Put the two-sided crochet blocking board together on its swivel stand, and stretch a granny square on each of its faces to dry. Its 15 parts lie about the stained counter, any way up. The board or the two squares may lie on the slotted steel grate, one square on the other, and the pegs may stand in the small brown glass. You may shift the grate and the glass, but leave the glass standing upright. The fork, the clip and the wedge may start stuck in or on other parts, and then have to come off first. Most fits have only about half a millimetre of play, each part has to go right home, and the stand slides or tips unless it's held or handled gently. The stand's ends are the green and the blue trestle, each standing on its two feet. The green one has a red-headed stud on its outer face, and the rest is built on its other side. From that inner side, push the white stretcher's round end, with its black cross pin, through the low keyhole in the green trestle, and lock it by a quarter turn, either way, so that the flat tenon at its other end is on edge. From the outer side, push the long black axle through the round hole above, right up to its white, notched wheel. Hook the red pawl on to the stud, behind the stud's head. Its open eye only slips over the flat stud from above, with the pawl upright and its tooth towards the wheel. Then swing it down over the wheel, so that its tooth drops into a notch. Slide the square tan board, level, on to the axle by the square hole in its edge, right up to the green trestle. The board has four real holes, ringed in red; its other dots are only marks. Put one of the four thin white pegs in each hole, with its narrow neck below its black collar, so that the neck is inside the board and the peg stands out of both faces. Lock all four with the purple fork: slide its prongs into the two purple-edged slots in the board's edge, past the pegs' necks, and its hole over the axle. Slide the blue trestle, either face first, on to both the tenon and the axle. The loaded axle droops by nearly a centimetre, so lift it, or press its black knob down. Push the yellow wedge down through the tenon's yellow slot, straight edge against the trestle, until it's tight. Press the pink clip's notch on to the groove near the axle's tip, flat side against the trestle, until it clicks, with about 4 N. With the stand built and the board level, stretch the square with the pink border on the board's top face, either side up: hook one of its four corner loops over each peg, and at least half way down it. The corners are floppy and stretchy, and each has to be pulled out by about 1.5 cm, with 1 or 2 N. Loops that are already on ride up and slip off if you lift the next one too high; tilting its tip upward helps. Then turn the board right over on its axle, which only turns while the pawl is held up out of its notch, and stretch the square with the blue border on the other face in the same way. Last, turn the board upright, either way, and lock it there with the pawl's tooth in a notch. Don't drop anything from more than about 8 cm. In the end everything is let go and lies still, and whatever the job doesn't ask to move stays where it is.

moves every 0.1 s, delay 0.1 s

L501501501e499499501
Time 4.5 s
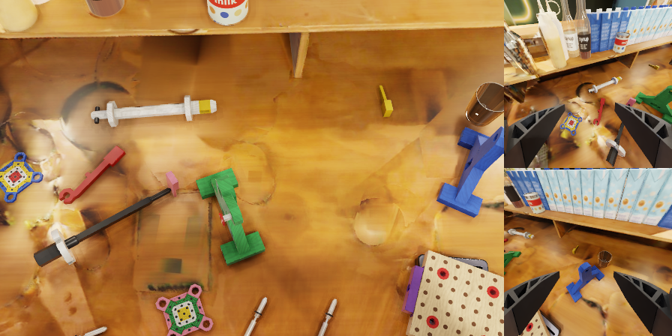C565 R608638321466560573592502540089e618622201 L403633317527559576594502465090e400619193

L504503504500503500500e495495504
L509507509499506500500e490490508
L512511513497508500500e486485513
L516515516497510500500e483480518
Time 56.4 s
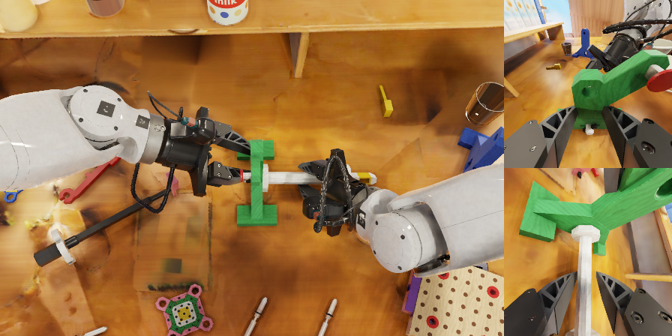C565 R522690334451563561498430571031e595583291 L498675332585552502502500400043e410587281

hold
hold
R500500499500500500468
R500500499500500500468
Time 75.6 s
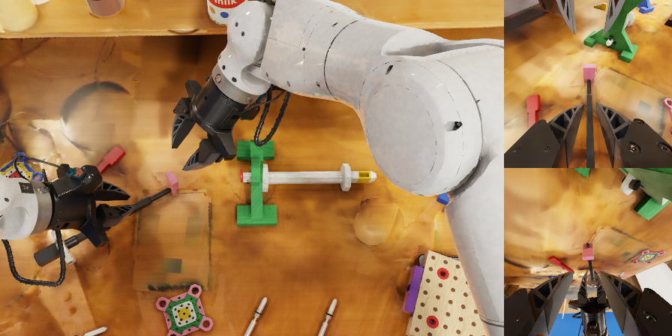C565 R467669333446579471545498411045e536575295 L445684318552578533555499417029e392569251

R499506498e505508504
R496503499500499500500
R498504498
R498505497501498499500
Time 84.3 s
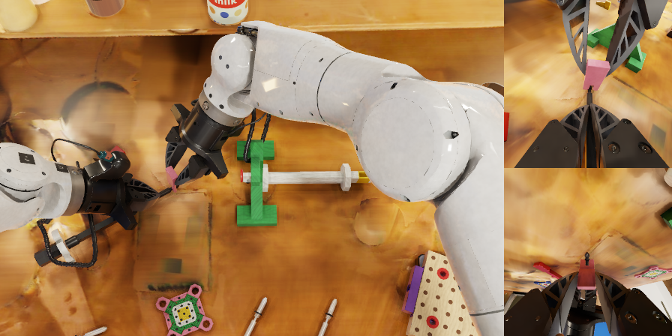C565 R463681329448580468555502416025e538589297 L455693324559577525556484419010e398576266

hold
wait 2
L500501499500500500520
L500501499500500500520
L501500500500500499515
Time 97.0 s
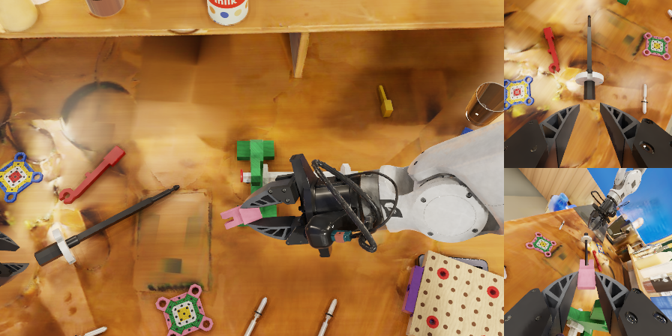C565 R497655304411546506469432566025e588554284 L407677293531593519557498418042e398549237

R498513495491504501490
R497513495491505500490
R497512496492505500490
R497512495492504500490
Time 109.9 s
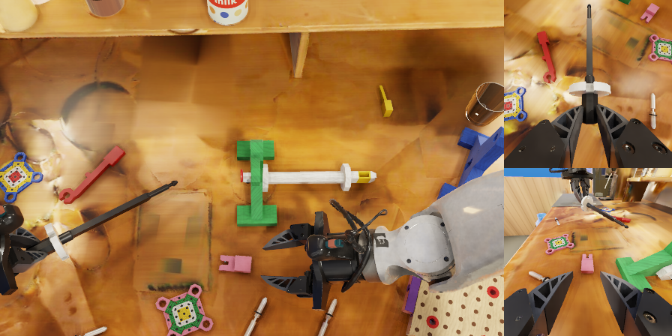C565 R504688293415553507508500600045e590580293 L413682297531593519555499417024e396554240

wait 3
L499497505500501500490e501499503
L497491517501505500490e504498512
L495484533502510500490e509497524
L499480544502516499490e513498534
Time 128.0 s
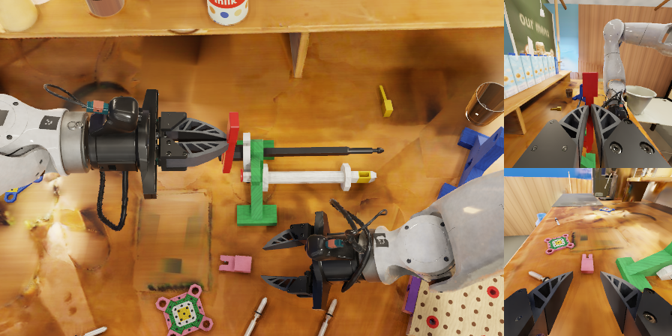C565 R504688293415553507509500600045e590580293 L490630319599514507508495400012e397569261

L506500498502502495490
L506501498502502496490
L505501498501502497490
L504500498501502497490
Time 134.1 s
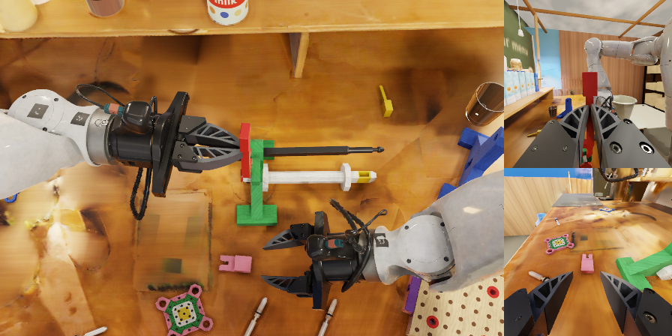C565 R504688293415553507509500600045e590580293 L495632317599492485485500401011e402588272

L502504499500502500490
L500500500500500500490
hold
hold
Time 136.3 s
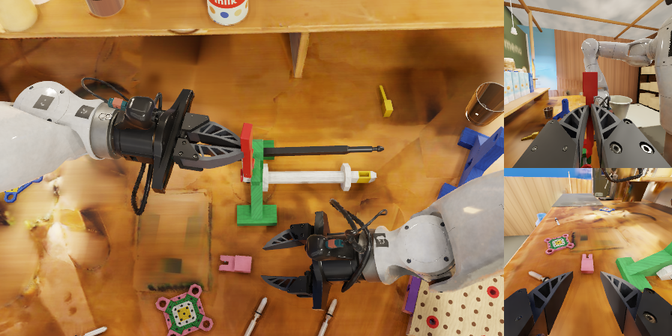C565 R504688293415553507509500600045e590580293 L496632317598492481480500402011e404589274

L500505499499499500490e496507495
L500506499e496508495
L499508499
L500500500500500500490
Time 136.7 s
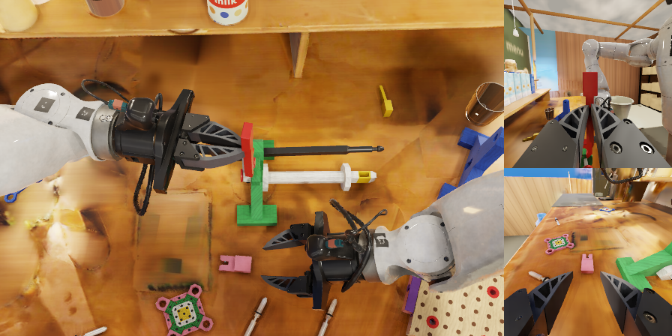C565 R504688293415553507509500600045e590580293 L496632317598491481481500402011e403590273

hold
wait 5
L500500499499498500490
L499499498499496500490
L498499498499497500490
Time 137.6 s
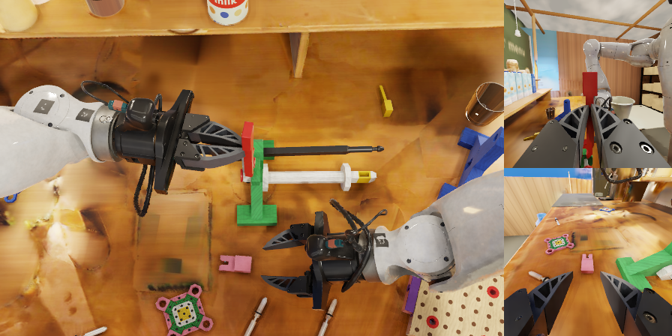C565 R504688293415553507509500600045e590580293 L496632317598491484483500401011e402590273

hold
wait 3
L501500500
L501501501500501500490
L501501500500502500490
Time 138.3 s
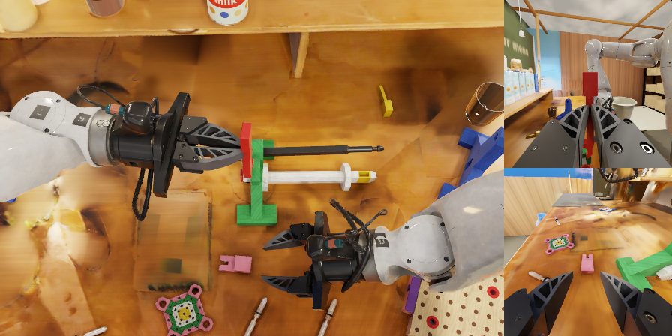C565 R504688293415553507509500600045e590580293 L495632317598491485485499401012e401590271

L500501501
L500503501500502500490
L500504501
L501506501
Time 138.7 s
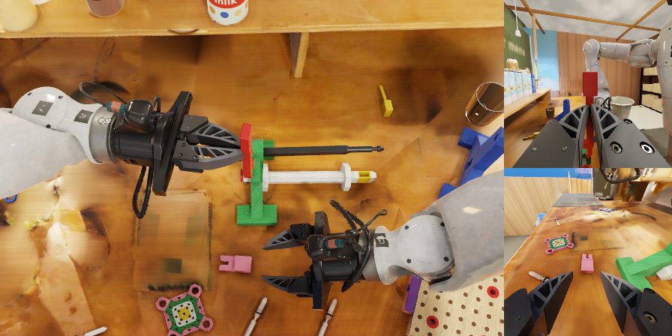C565 R504688293415553507509500600045e590580293 L495632317598491482482500402012e402590272

L500500500
L500500500
hold
hold
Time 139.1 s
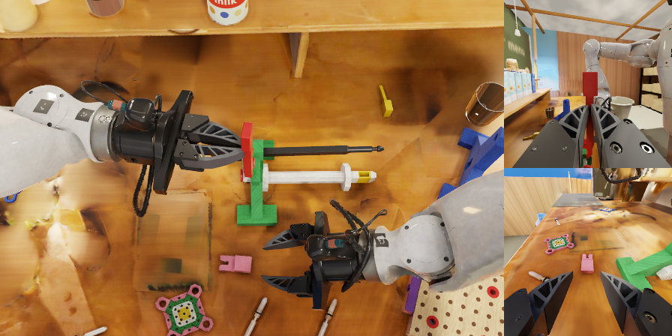C565 R504688293415553507509500600045e590580293 L496632317598491482482499402012e402590273

hold
L500500500500499500490
L499500499
hold
hold
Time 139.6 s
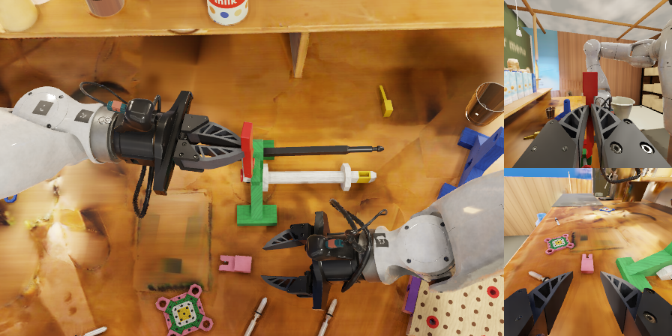C565 R504688293415553507509500600045e590580293 L496632317598491483483499401012e402590272

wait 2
L500499500501496500490
L500499500501491500490
L498498500500490500490
L498497499500490500490
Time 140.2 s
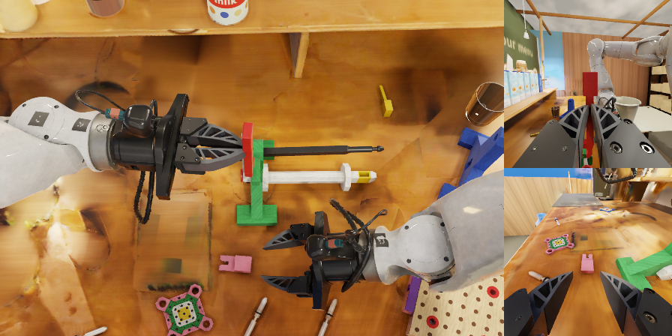C565 R504688293415553507509500600045e590580293 L496632317599491491491500400012e399589269

L498497499500492500490
L498498499500494500490
L498500501
L499501500e497506496
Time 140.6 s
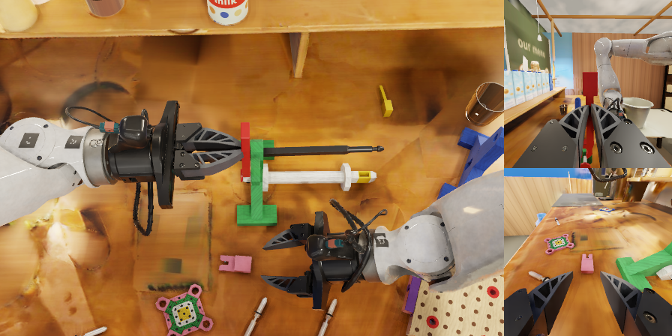C565 R504688293415553507509500600045e590580293 L495632317600492502502500400012e396588264

L500501500e498508497
L500502501
L500502501
hold
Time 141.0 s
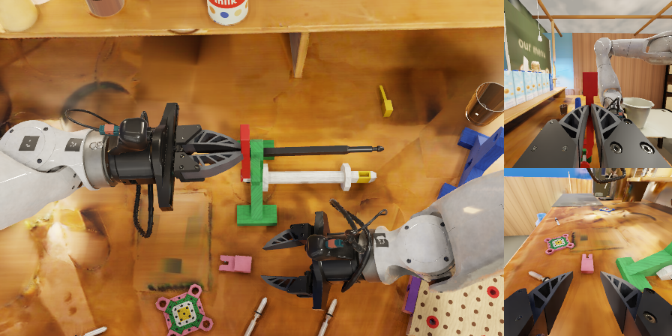C565 R504688293415553507509500600045e590580293 L495632317600492502502500400012e395589263

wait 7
L501500500
L502500500
L502500500
hold
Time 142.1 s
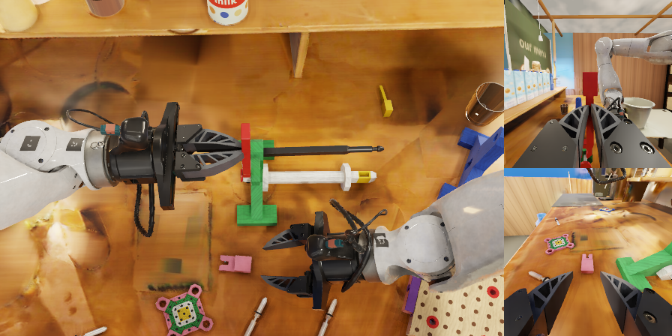C565 R504688293415553507509500600045e590580293 L495633317600492502502500400012e395590263

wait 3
L501502499
L501504499
L500504499
L500505500
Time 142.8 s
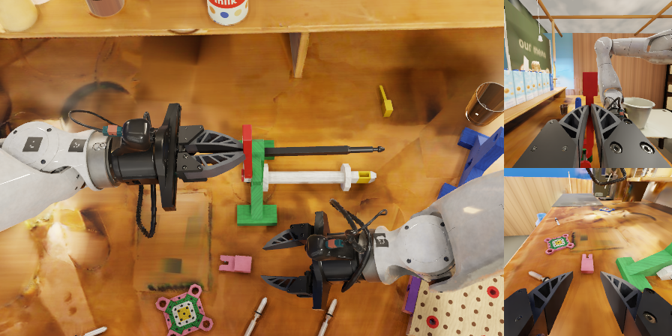C565 R504688293415553507509500600045e590580293 L496633317600491502502500400012e396590264

L500506500
L500505499
L500505499
L500506499e499508498
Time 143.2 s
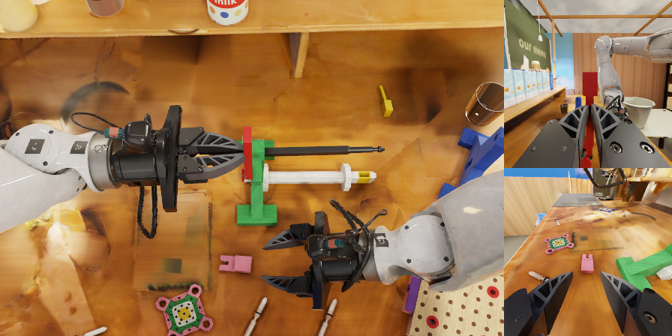C565 R504688293415553507509500600045e590580293 L496635317600491502502500400012e396591264

L499506500e499509497
L498506501
L499506500
L500504500
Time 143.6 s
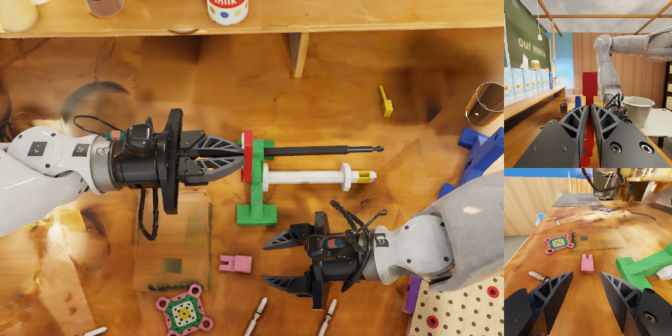C565 R504688293415553507509500600045e590580293 L496637317600491502502500400011e396593264

L500504500
L500505500
L499505500
L499503500e499506498
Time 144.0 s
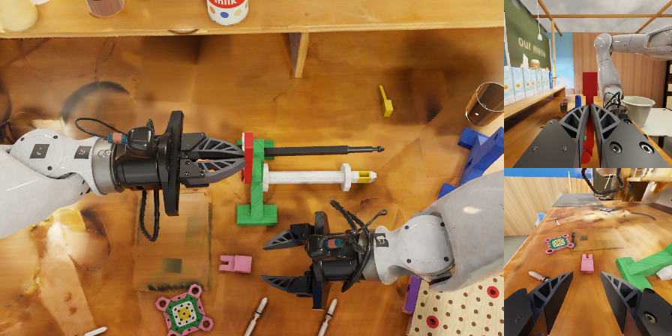C565 R504688293415553507509500600045e590580293 L496638317600491502502500400011e396594264

Le499505498
hold
hold
hold
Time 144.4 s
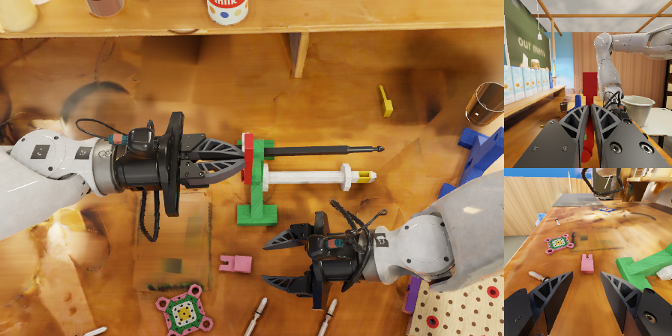C565 R504688293415553507509500600045e590580293 L496638317600491502502500400011e396595264

L499500505492500499490
L499500511484500497490
L500501513482500498490
L500502512482500499490
L500501512482500499490
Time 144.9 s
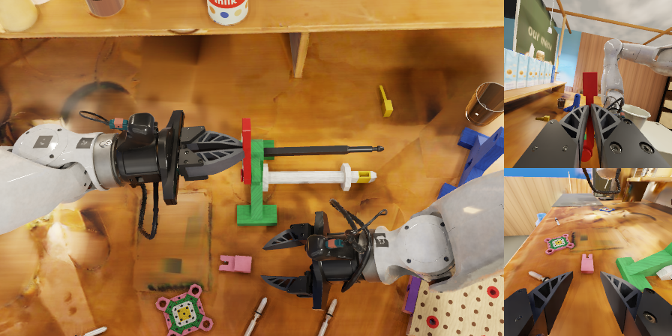C565 R504688293415553507509500600045e590580293 L495639321599490504502478402011e397596266

L500502512482500499490
L501503512482500499490
L501504512481500499490
L500505511481500500490
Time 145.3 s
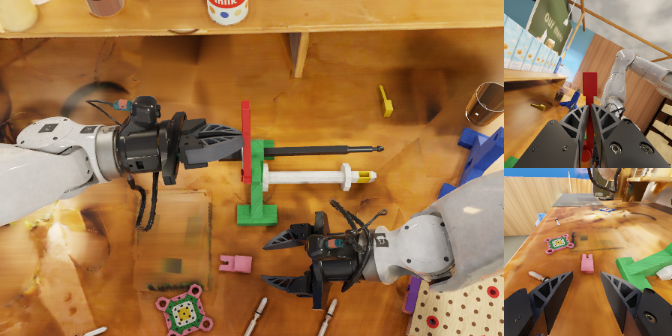C565 R504688293415553507509500600045e590580293 L495640326599490507502452412011e399596268

L500506510482500500490
L500507510482500499490
L501507510482500499490
L501508509481500500490
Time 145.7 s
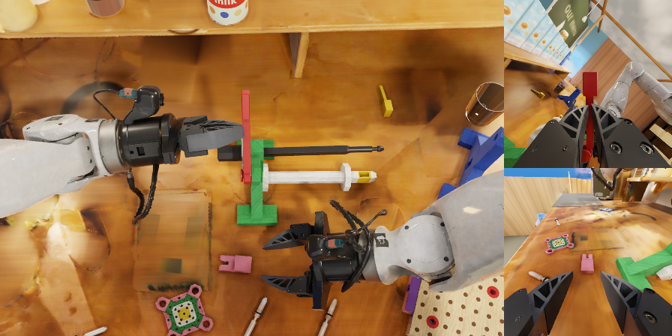C565 R504688293415553507509500600045e590580293 L495642330599492510502432426011e401597270

L500509509481500500490
L500510508482500500490
L501510508482500499490
L501510506483500499490
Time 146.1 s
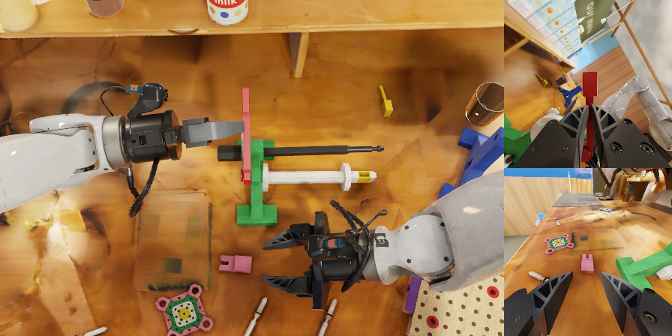C565 R504688293415553507509500600045e590580293 L495646334599495512501413451011e403598273

L500509505486500500490
L500507504489500500490
L501504502494500500490
L501504501495500500490
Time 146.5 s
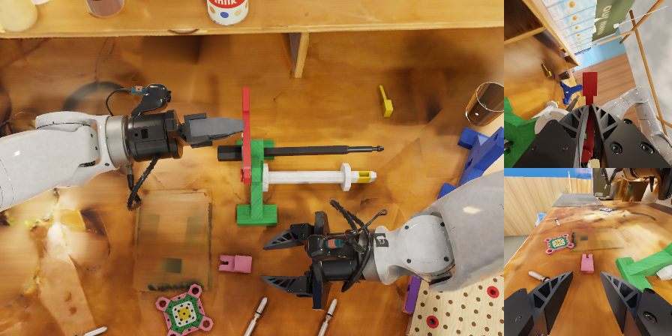C565 R504688293415553507509500600045e590580293 L495649336599496513501405468012e404598274

L500505502493500500490
L500506502492500500490
L500506502492500500490
L500506502492500500490
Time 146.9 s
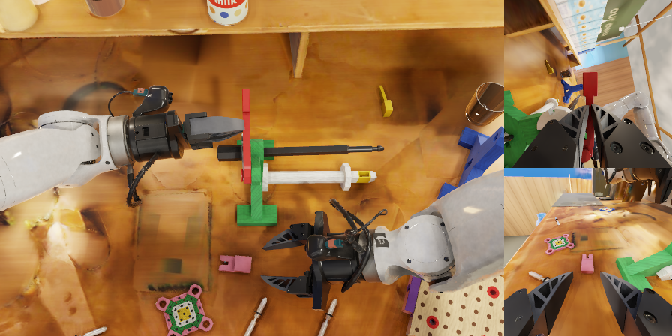C565 R504688293415553507509500600045e590580293 L495650337599497513501403477012e405599275

L501503501496500500490
hold
hold
hold
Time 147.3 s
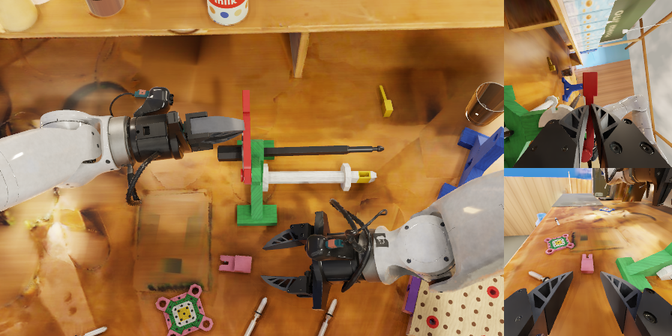C565 R504688293415553507509500600045e590580293 L495651337599498513500402482011e406599275

L500501500500500501522
L500501500500500501522
L500499500500500500517
hold
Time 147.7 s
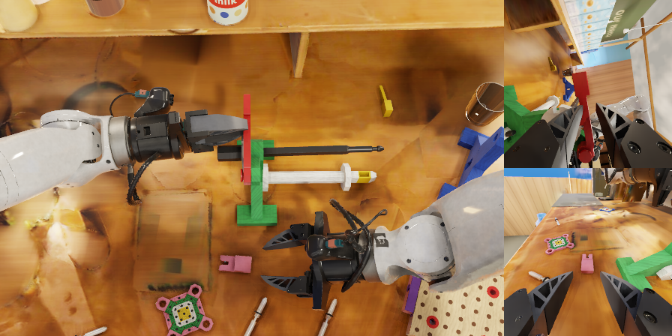C565 R504688293415553507509500600045e590580293 L495652337599499514501402482031e406599275

hold
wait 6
R504500500501499499500e501498499
R516499500503496497500e504489496
R532497500505491493500e508478491
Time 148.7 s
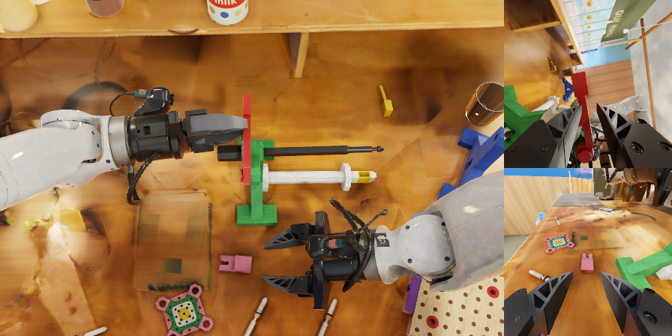C565 R506688293416553506507499600045e590578292 L495652337599499514501402482032e406599275

R549494501506488490500e513468485
R563491501507487487500e516461478
R574490498507487485500e518458471
R581488494506487483500e519458465
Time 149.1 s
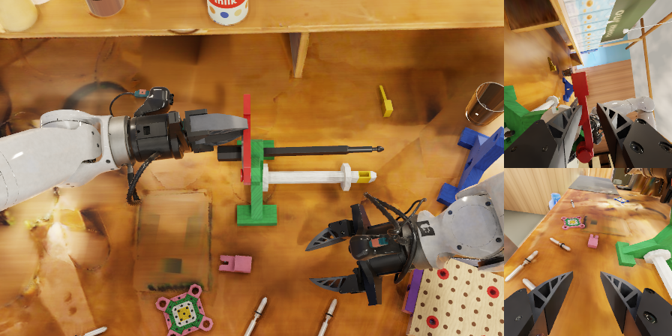C565 R527685292425566496487491599045e595566285 L495652337599499514501402482032e406599275

R585486489504488482500e520461459
R583485484503490483500e520465455
R577485480502492484500e520472454
R569487476500493486500e518478455
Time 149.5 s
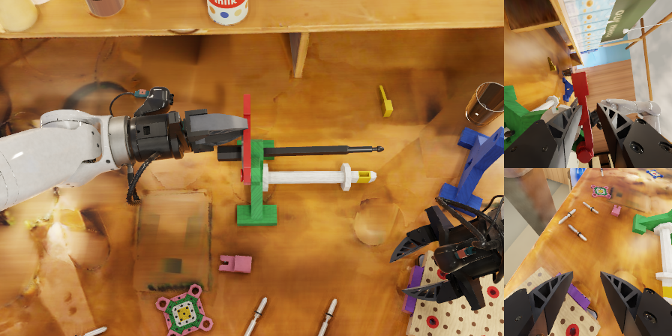C565 R561680286445583488466492594045e603551269 L495652337599499514501402482032e406599275

R557489475499495488500e516485459
R545492477499497491500e513490465
R531494482499498494500e510494473
R518497488499498496500e506498483
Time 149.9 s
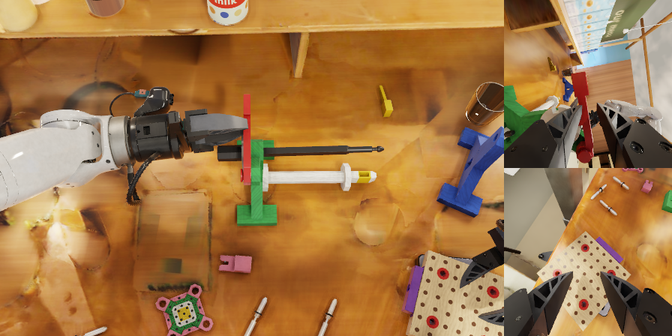C565 R583676276460590483458499591045e608545255 L495652337599499514501402482032e406599275

R506499495e502499493
hold
hold
hold
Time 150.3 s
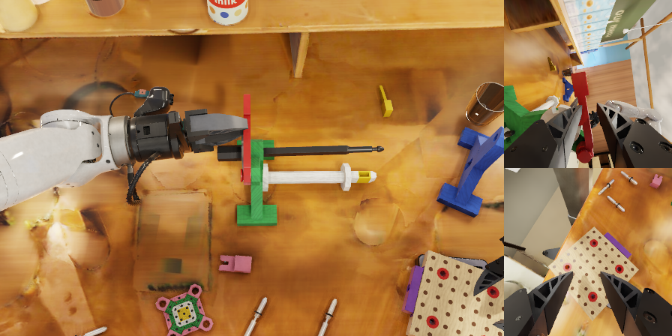C565 R586676274463591482457501590045e610544251 L495652337599499514501402482032e405599275

hold
L486499498
L472498496
L476487495503501502540
L488475494506504504540
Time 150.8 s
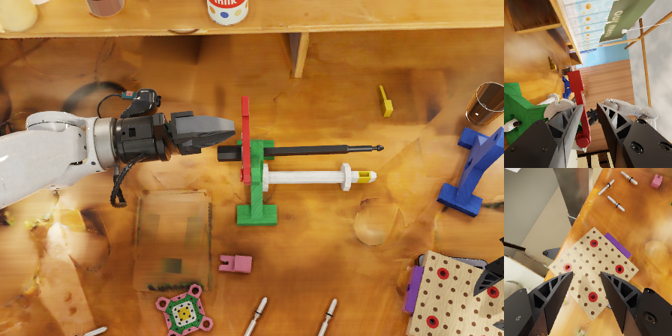C565 R586676274463591482457501590045e610544251 L489650335599499513501402482039e403597273

L503456492510507505540
L511448491512508506526
L516441491513509505514
L516441491513509505500
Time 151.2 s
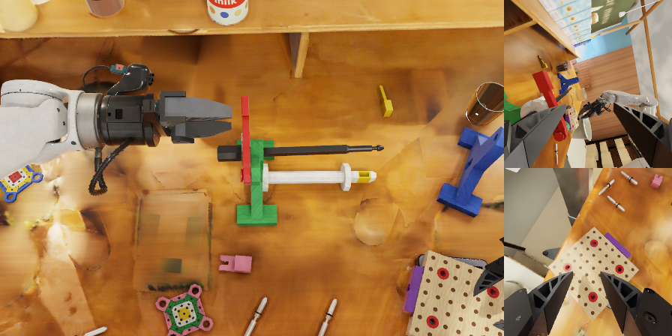C565 R586676274463591482457501590045e610544251 L490634331600505503506405470087e399588269

L516444490513509506500
L517446489513509506500
L520455488514510507500
L522464486514510507500
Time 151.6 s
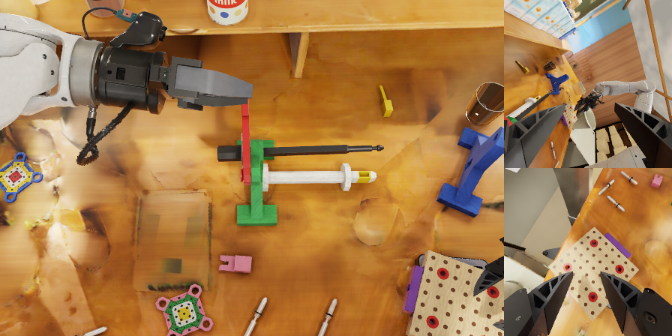C565 R586676274463591482457501590045e610544251 L497614327599514491508412454089e398578266

L525475483514510507500
L527483481514511507500e513475507
L529492480515512508500e516476510
L530498479515512509500
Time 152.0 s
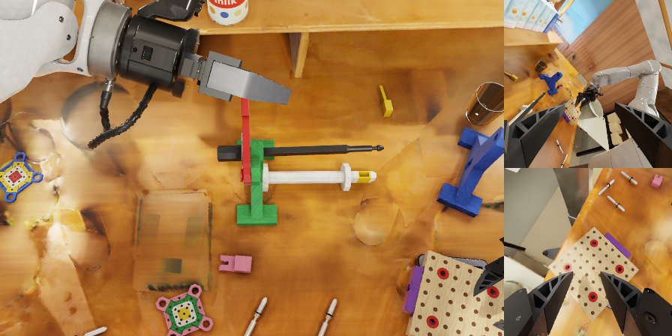C565 R586676274463591482457501590045e609544251 L507605320595526481508423436089e402570268

L531499479515512508500
L531499478515512508500
L531499478515512508500
L531499478515512508500
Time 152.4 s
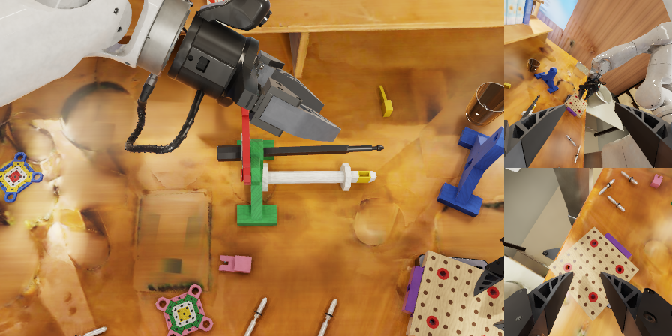C565 R586676274463591482457501590045e609544251 L519605311587542473505439421089e409563272

L531500479514512508500
L531500478514512508500
L530503479515511507500
L529506480515511507500
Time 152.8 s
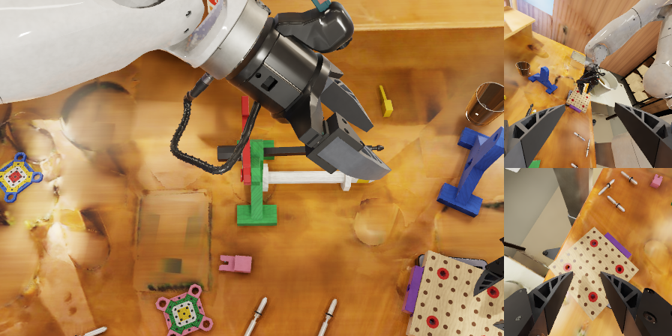C565 R586676274463591482457501590045e609544251 L531605303577557470497456410089e418555276

L525516482513511507500
L523523483512510506500
L517531487509508505500
L513533489507507505500
